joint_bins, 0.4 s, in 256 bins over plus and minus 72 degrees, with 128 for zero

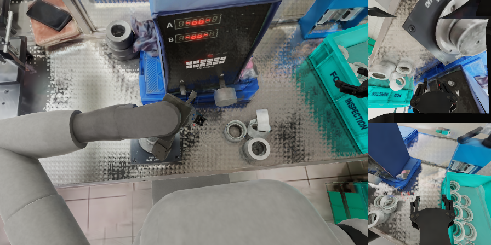R joints -27 43 58 -117 15 55 69, 361 -446 202, 76 28 -58, 36 -93 2, 72. L joints -81 34 82 -123 31 -41 -77, 333 -13 124, 29 -27 -92, 67 74 0, 29. Camera 131 43 756, 27 -3 -96, -12 -99 0

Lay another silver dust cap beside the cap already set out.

128 128 128 128 128 128 128 255 125 94 142 142 129 152 125 102
